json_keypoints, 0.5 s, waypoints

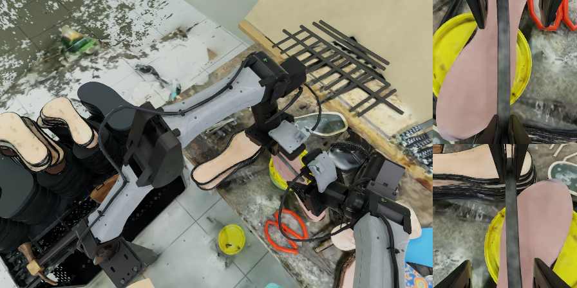R 437 2 121, 5 76 -65, 100 -8 -2, 46. L 454 90 130, -2 -44 -90, -100 10 -2, 9. Camera 152 -4 766, 30 30 -91, 70 -72 -1
{"right": {"points": [431.5, -89.1, 198.6, 404.3, 4.8, 121.5, 470.0, -0.7, 119.9]}, "left": {"points": [457.3, 143.5, 237.5, 439.9, 91.8, 129.7, 468.8, 89.0, 130.3]}}

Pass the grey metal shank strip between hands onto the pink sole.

{"right": {"points": [431.5, -89.8, 199.0, 427.8, 2.0, 121.0, 448.3, 0.2, 120.7]}, "left": {"points": [453.7, 142.6, 236.3, 437.7, 89.4, 129.4, 457.6, 87.4, 129.3]}}
